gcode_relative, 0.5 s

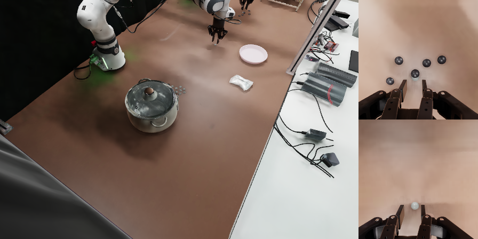R 462 3 34, 1 1 -100, 100 -4 1, 34. L 477 514 37, -1 0 -100, -68 -74 0, 32. Camera 857 -1143 855, -28 47 -84, 85 52 0

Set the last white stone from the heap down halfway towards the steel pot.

T1 G91 G1 X-0.2 Y-0.2 Z-0.1 A0.0 B0.0 C0.0 S33.3
T2 G91 G1 X-0.2 Y0.7 Z0.2 A0.0 B0.0 C0.0 S31.1
